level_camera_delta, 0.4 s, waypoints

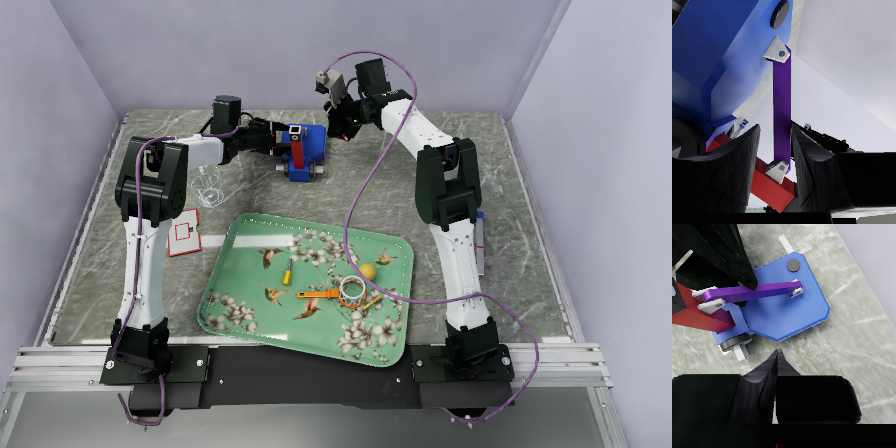R -5 762 746, -71 59 38, 47 -1 88, 0. L -96 785 749, 74 42 52, 3 -80 60, 33. Camera 878, 1 85 53, 100 -1 0

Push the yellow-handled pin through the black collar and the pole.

R500500500 L470478484501499502499
